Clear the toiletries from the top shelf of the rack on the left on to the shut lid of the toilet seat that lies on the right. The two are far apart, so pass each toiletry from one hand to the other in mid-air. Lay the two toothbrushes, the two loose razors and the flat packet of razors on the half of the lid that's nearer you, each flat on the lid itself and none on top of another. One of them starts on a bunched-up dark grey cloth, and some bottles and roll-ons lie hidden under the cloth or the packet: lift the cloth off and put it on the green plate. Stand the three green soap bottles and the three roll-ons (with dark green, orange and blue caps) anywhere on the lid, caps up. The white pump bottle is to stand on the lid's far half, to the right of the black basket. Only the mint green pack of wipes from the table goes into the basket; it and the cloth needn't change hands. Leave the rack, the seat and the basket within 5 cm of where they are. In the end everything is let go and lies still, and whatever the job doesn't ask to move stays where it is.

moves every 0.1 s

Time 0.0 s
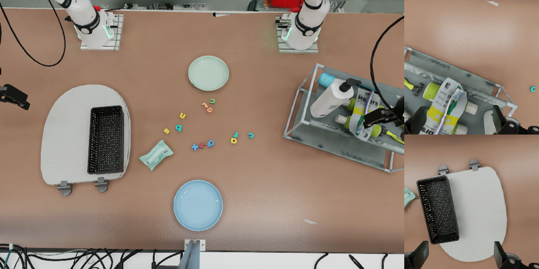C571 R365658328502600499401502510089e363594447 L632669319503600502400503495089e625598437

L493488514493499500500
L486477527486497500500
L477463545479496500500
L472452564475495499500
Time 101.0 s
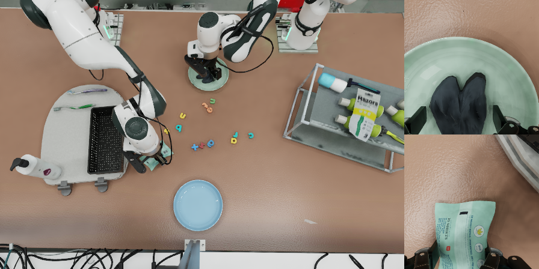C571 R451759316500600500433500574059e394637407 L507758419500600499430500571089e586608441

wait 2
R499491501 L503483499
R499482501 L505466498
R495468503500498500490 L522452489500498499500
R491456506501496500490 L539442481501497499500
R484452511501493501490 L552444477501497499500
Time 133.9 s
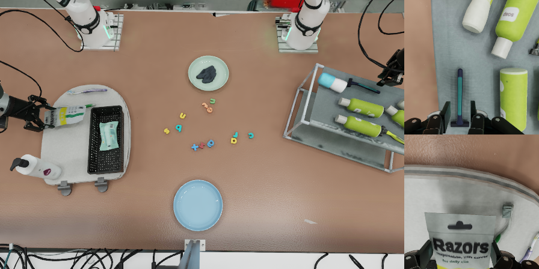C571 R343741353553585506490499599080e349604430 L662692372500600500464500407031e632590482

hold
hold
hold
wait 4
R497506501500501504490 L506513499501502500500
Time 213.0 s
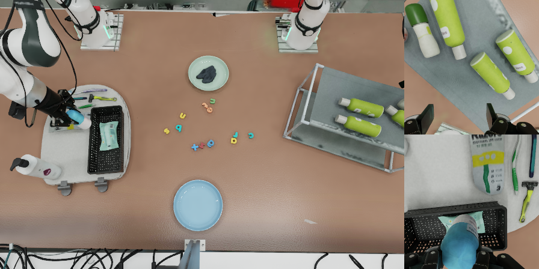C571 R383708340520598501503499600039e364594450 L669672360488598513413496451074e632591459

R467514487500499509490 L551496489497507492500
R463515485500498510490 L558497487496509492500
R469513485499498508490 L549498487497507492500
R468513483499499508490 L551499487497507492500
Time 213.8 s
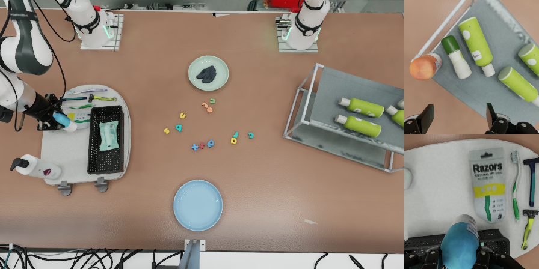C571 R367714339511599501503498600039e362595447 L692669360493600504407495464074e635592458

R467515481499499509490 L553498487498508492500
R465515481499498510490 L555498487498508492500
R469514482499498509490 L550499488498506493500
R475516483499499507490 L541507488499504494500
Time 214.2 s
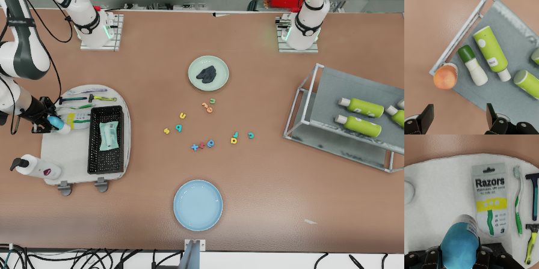C571 R360717337507600501503498600039e361596444 L703669360496600501404496471074e637592456

R481517483499499506490 L531514487500503494500
R484518484499498506490 L523518487500502495500
R485517485499498506490 L519518487500502495500
R486515485499498506490 L517517489500502496500
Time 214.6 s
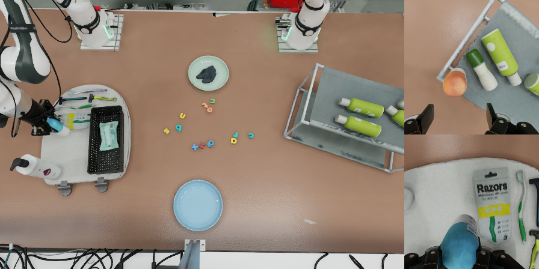C571 R358721337506600501503498600039e360597442 L708672359497600500404498474074e638593453

R487513486499498506490 L516515491500501496500
R487512486499498506490 L515513492500501497500
R487511486499498505490 L515512491500501497500
R487511486499498505490 L514512491499501497500
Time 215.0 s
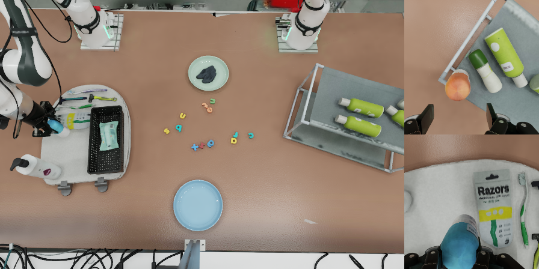C571 R357723336505600502503498600039e360597440 L709675359498600501403498475074e638593452

R487510486499498505490 L513511490499500497500
R488508487499498505490 L511509490
R490507487499498505490 L510507491
R490505487499498505490 L509505490
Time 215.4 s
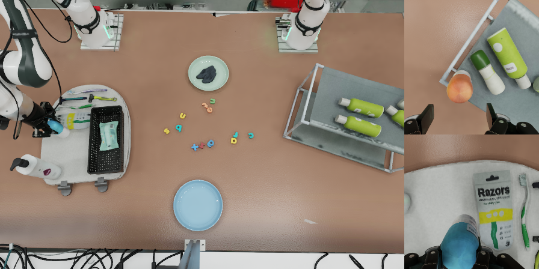C571 R356724336505600502503498600039e360598439 L710677359498600501403499475074e638594452

R490505487499498505490 L509504490
R490505487499498505490 L509504490
R493505488499499504490 L509504490
R496504491499500503490 L508504492
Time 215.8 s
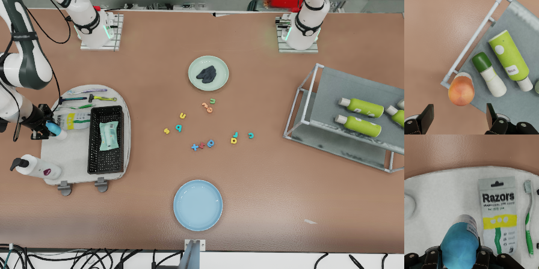C571 R354725334502600501501499600039e360598438 L711678358499600500403499475074e638594451

R499503495 L505503494
R501500498 L503500495
R502498501 L502497496
R502497502 L501496498
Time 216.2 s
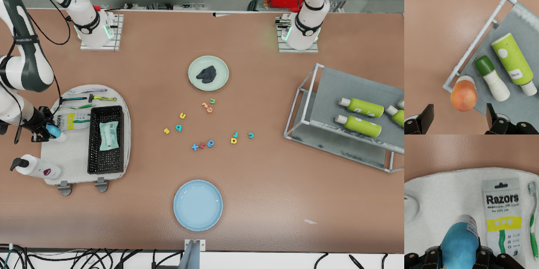C571 R354726332500600500501500600039e360599436 L713679357501600500403501475074e639594450

R501497502 L499497499
R500498503 L498499501
R500498503 L497500502
R500498503 L497500502
R500498503 L497500502
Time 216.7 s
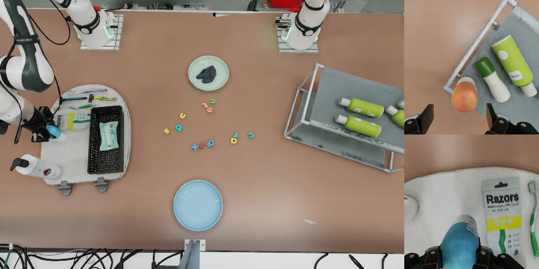C571 R354726332500600500502500600039e360599436 L713678356501600499403501475074e639594450

R500498503 L498500502
R500498503 L498500502
R500498503
R500498503
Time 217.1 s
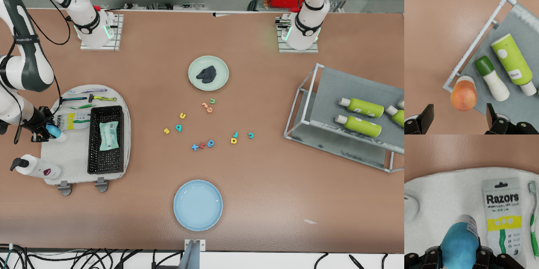C571 R354725332500600500502500600039e360599436 L713678357501600500403501475074e639594450

R500499503
R500499503
R500500503
hold
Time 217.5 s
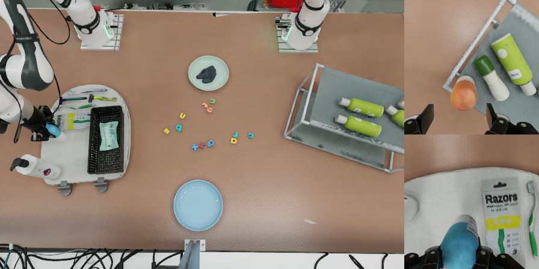C571 R354725333500600500502500600039e360599437 L712678357501600500403501475074e639594450

hold
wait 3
R500508499 L499513501
R500515499 L498523501
R500520498 L498531501
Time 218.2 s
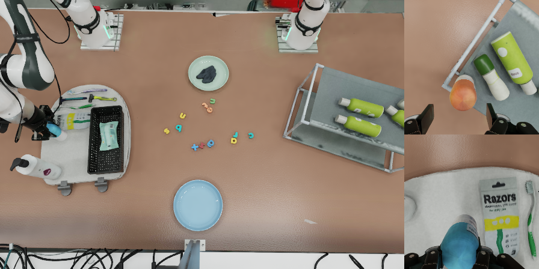C571 R354726334500600501502499600039e360599437 L712680357500600501403500475074e639594450

R500519497 L499528499
R500520495 L500527497
R500519493 L501523497
R499519492 L502521496
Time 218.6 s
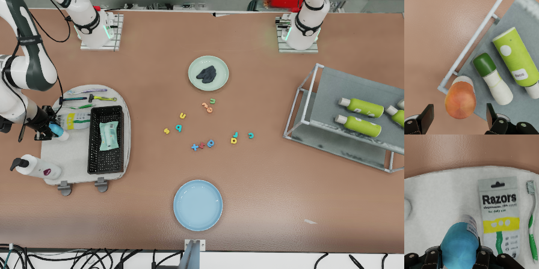C571 R354729335500600500502500600039e360599436 L711687358499600501403500475074e639595449

R499518492 L502520497
R500517492 L502518497
R500516493 L502517497
R500515493 L502516496
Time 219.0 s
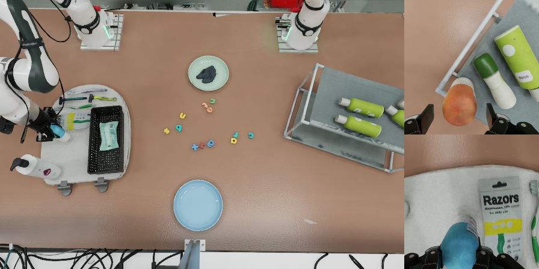C571 R354732335500600500502500600039e360600435 L711690358500600501403500474074e639595448

R500515493 L502516496
R500514493 L502515496
R500513493 L502512497
R500511493 L502509497
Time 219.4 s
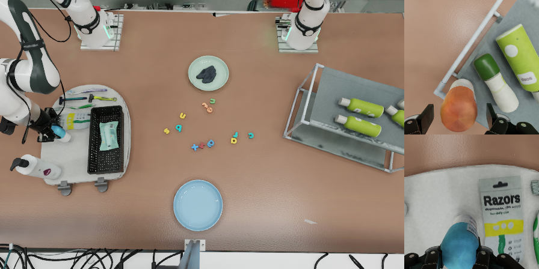C571 R354733335500600500502500600039e360600434 L711693358500600501403500474074e639595447

R500510493 L502507497
R500509493 L502506496
R500509494 L502506496
R500506494 L501506497
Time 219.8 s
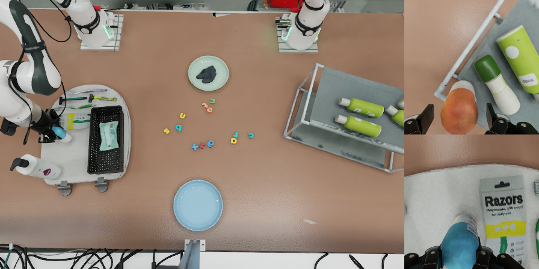C571 R354735334500600500502500600039e360601433 L712693357500600500403500474074e639595447

R500503495500500500517 L500505498499501500460
R500500495500500500517 L500503499500501500460
R500498497500500500517 L500501499500501500460
R500498499500500500512 L500499500500500500460
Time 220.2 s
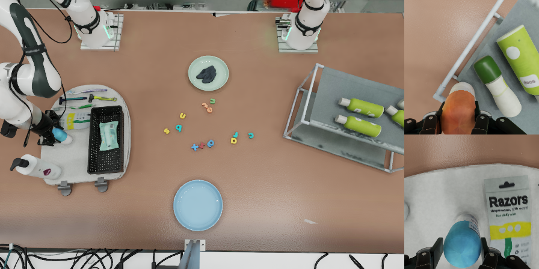C571 R354736332500600500502500600056e360602431 L712695357500600500403500475039e639595447

R500499502 L500499500500500500461
R501500503 L500499500500500500462
R501500504 L501499500500500500462
R501500504
R500500504
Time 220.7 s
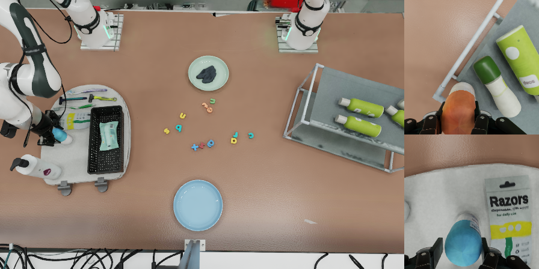C571 R354735332500600500502500600056e360602431 L712695357500600500403500475039e639595447

R500500503
R500500503
hold
hold
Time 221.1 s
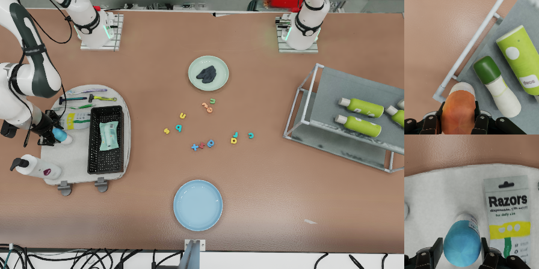C571 R354736332500600500502500600056e360602431 L712695357500600500403500475039e639595447

hold
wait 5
R500487500 L497481502
R500476500 L494464504500499500490
R501466500 L482460514501496500490
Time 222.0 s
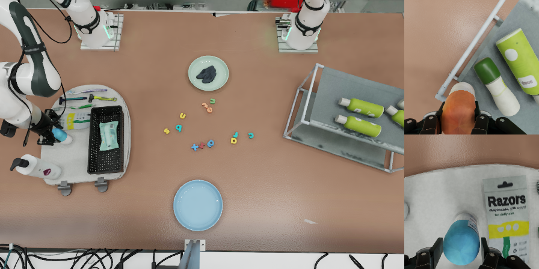C571 R354734333500600500502500600056e360601433 L712691356500600499403500475039e639595448

R502459500 L471462525502494500490
R503457500 L462469534502491500490
R502467500 L467480532502493499490
R507471501500500498500 L464487536502492499490
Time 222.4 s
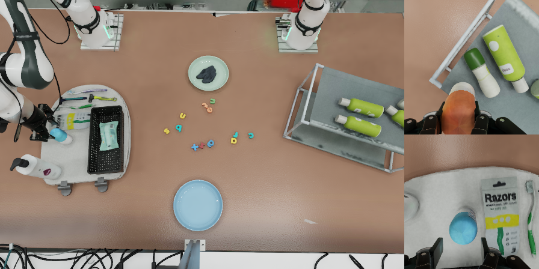C571 R355723333500600500502500600056e361598438 L704682360499600499405498470039e637592456

R513474501501500497500 L461492539503492498490
R518474501501500496500 L457493542504490498490
R518478500500501496500 L463494536503492498490
R525480500500501494500 L461493535502492498490
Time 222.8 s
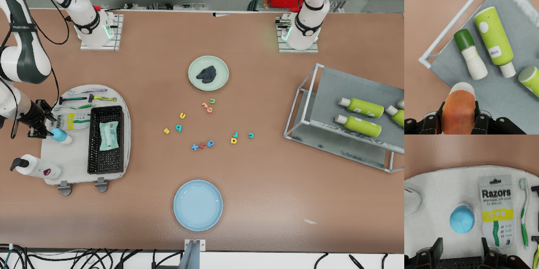C571 R357717334501600501501499600056e361597442 L695680367498600501407498463039e634591466

R531483501500501492500 L459494534502492498490
R537484503500501491500 L454495535503490498490
R531487502500501492500 L462496530503492498490
R533489503500501492500 L459498526503492498490
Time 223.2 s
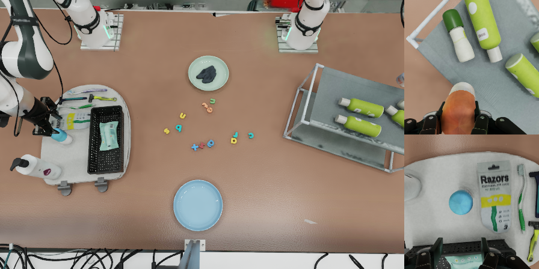C571 R365714335505600501501499600056e362596444 L683678372497600501410498456039e631590475

R534491504500501492500 L458499523502492498490
R538493505500501491500 L453501521503490498490
R532494505499501492500 L461501519502492498490
R533494506499501492500 L459502515502492498490
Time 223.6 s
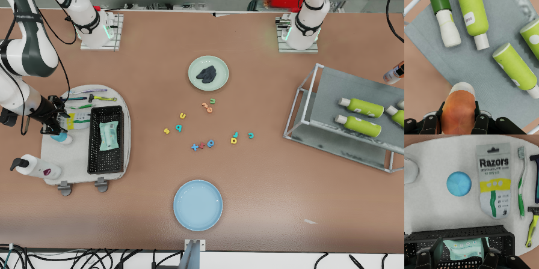C571 R373713336510599501501499600056e363595445 L672678374497600503414499449039e629590480

R534493506499501492500 L456503512502491498490
R538493506499501491500 L451504510502490499490
R532493505499501492500 L458504510501492500490
R533493505499501492500 L456504509501492501490
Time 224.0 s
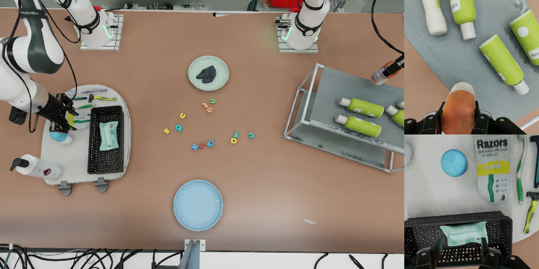C571 R381712338516599501501498600056e364595446 L660679374498600504417501444039e627590483

R534493505499501491500 L454504508501491501490
R537492505499501491500 L449504507501489501490
R531493504498501492500 L457503508501491501490
R532492504498501492500 L456503507500491501490
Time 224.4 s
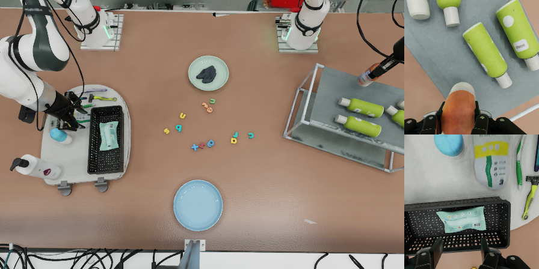C571 R390711339521598502501498600056e365595447 L648680373497600505422501438039e626590483

R533491504498501492500 L455503507500491501490
R536491504498501491500 L451504507500490501490
R530492503498501492500 L459503507500491500490
R531491503498501492500 L458504506500491500490
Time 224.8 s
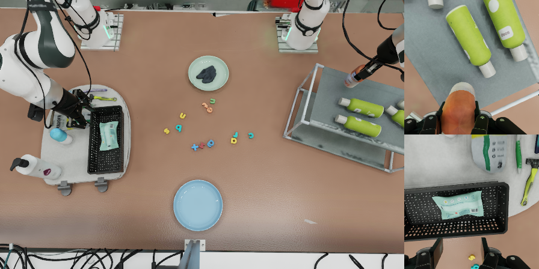C571 R398710341526597502501497600056e366594448 L636681372496600506426502433039e625590483

R532491503498501492500 L457504505499490501490
R536490503497501491500 L453505504499489501490
R531491502497501492500 L462505504499491501490
R531490502497501492519 L460505504500491500490
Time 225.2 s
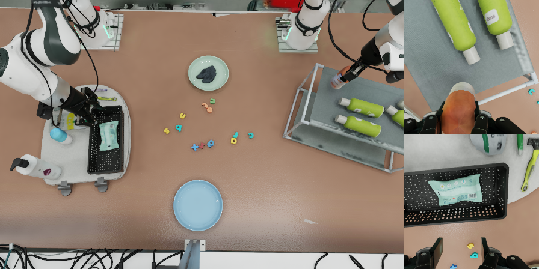C571 R406709342531595502501498600056e367594449 L624682371495600506431501428039e624590483

R532489503498501492519 L459506503500490501490
R535488503498500491519 L453506501500489501490
R529490502498500492506 L462507501500491501490
R530489502498500492500 L461508500500491500490
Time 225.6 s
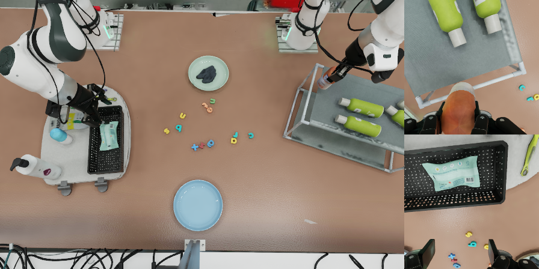C571 R414707344536593502501497600075e368594450 L612682371494600506436501423039e622590483

R532489502497501492500 L459509498501490501490
R536488502497501491500 L454510497501489501490
R530489502497500492500 L462509497501491501490
R530489503497500492500 L460508496501491501490
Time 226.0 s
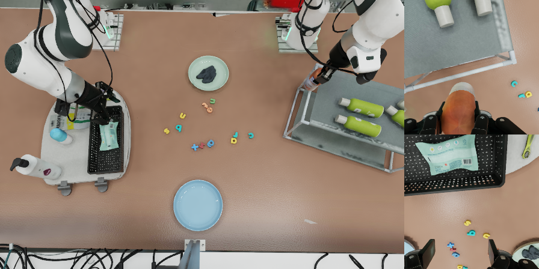C571 R423705345541591502501497600075e369594450 L600684370493600505442500419039e621590481

R530489502497500491500 L458507494501490501490
R534488502497500491500 L453506493501489501490
R528490502497500492500 L461505494501491501490
R529489502497500492500 L459506494502491501490
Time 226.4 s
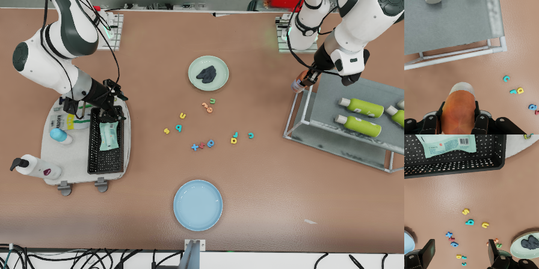C571 R431704347545589502501497600075e370594451 L588685369492600505448500415039e620590478

R531488502498500492500 L457506494502490501490
R534488502498500491500 L452506493502489501490
R529489501497500492500 L460505494501491501490
R530488500497500492500 L458505494501491501490
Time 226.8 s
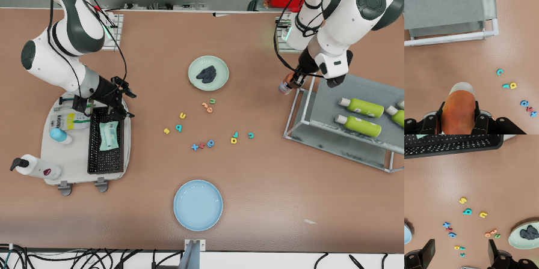C571 R438702349550587502501497600075e371594451 L577686367490599505454500411039e619590474

R532488500497500491500 L457505493501490501490
R535487500497501490500 L452506493501489501490
R529488499497501492500 L460505495502491501490
R530489499497500492500 L458506495502491501490
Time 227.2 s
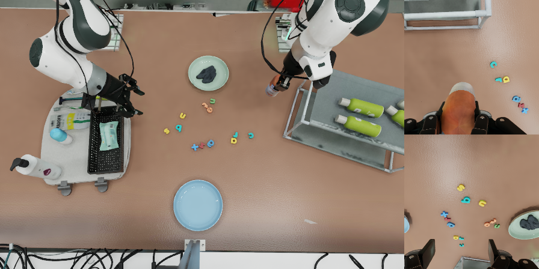C571 R446700351554584501501498600075e372594451 L565687366490599504461500408039e617590470

R531489499498500492500 L456506494502490502490
R535488499498500491500 L451506493501489502490
R530489497498500492500 L459505494501491501490
R532489496497500491500 L458506495501491501490
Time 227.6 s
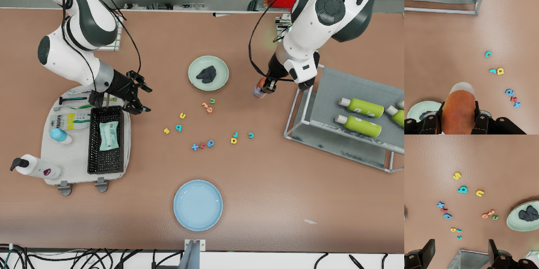C571 R454698353558581502501497600075e373594452 L553688364487599504468500405039e616591464

R534488495497501491500 L457506494501491501490
R538488495497501490500 L453506493501490500490
R532490494498500491500 L461506494501491500490
R533491493498500491500 L460507493501491499490
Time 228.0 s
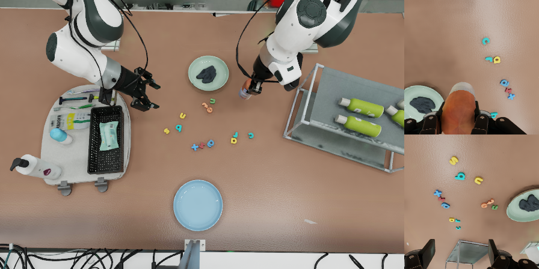C571 R462696355562578501501498600075e374594452 L540689364484599504475500403039e614592458

R535491492498500491500 L460508491500491499490
R539491492498501490500 L456508490500490498490
R534493491498501491500 L464507491500492498490
R536494491498500491500 L462508491500492497490
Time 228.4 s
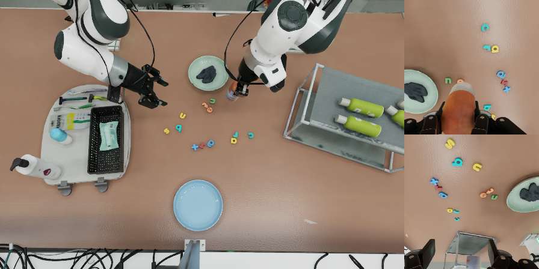C571 R469694357567575500501498600075e375594452 L529690362482598504482501402039e611594452

R537493491498500491500 L460508490499492498490
R540492491499500490500 L455508489499490498490
R534493490499501491500 L462508491499492498490
R535495490499501491500 L460508491499492498490
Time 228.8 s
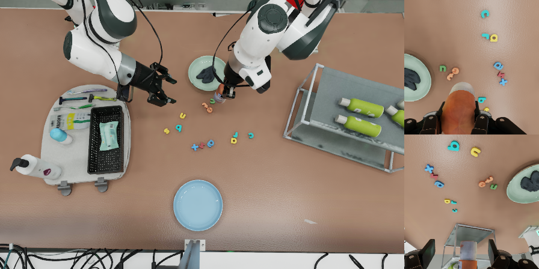C571 R477692358570571501501498600075e376595450 L517691361481598504489502401039e608597445

R536496490498501492500 L460509491499492498490
R537497490498501492500 L460508491498492498490
R535497490498501492500 L462508492498492498490
R527497489499501493500 L472507493499494498490
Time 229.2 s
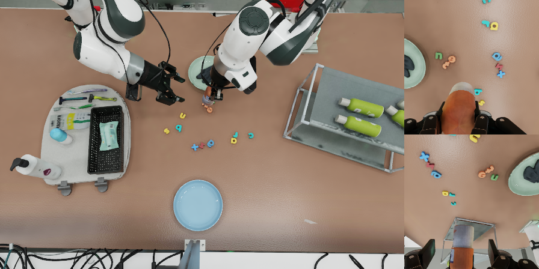C571 R485691359573568501501499600075e378596448 L507692359480598503496502400039e604600440

R524501488499501494500 L484506494499496497490
R523504487499501494500 L493505494498497497490
R524506487499501495500 L499504495498497496490
R523506487499501495500 L500503497498498496490
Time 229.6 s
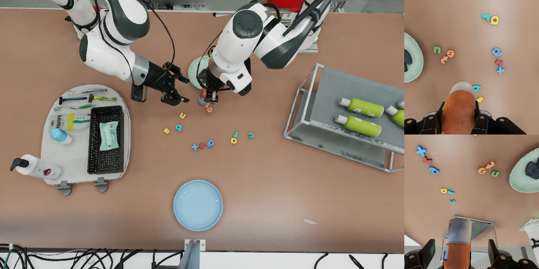C571 R489693359574567501500498600075e379597446 L504693358480598503497502400039e603602437

R522505487499501495500 L501503498498498496490
R520504487499501495500 L500503499498499497490
R519503487498501495500 L500503500
R519503488498502495500 L500502500
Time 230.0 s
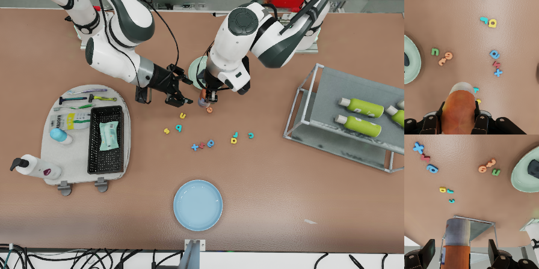C571 R492695359574567501500498600075e381598444 L503693358483598501499500400039e602602437

R518502488499502495500
R516501489499501496500
R513499488499501496500
R511498488499501496500
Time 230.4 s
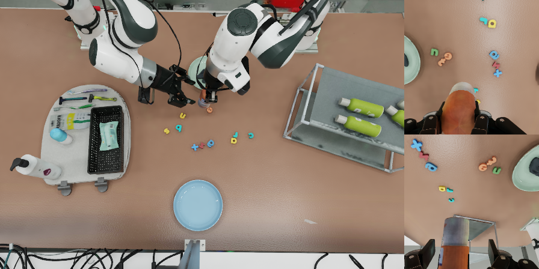C571 R493695359574567501500498600075e382599443 L504693357483599500499500400039e602602437

R510498488499502496500
R509499489499502496500
R508500490499501496500
R506501493
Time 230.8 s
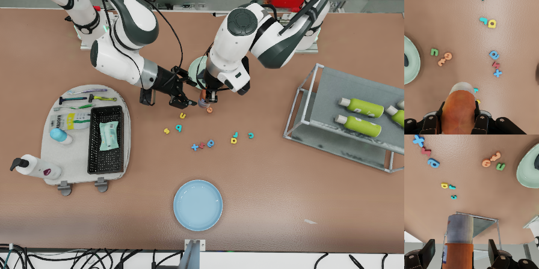C571 R495695357576565500501499600075e382599442 L504693357483599500499500400039e602602437

R503500495
R500499497
R499498499
R498497501
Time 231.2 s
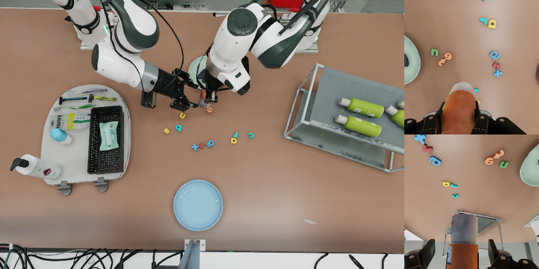C571 R496696355577564499501499600075e382600440 L504693357483599501499500400039e602602437

R498498503
R498499503
R498499503
R498499503
R498499503
R498499503
R498499502
R504506502
R509511501
R513515501
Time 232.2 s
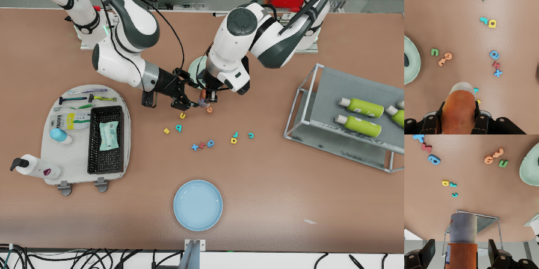C571 R497696356577564500501499600075e383600439 L503693358483599501499500400039e602602437

R512515499
R514517498
R514516496
R515514495
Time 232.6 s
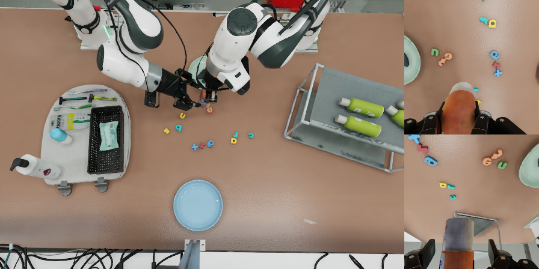C571 R499699358577564500501499600075e384601438 L503693358483599501499500400039e602602437

R516513493
R517512493
R517512492
R517512493
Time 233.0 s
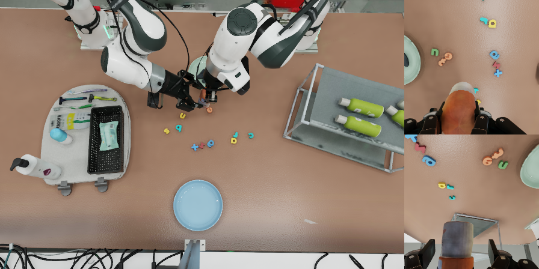C571 R501701358577564500501499600075e385602437 L503693358483599501499500400039e602602437

R515510493
R513508493
R511506493
R509505493
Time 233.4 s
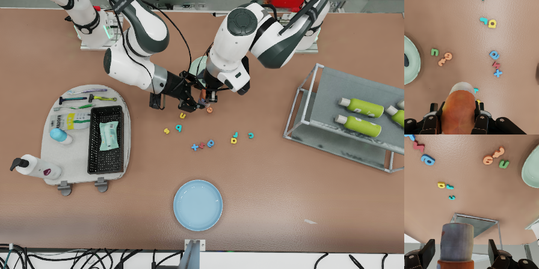C571 R502702357577564500501499600075e386603435 L504693358483599501499500400039e602602437

R509505493499501500460
R508505495499500500460
R506505496500500500460
R503503497500500500460
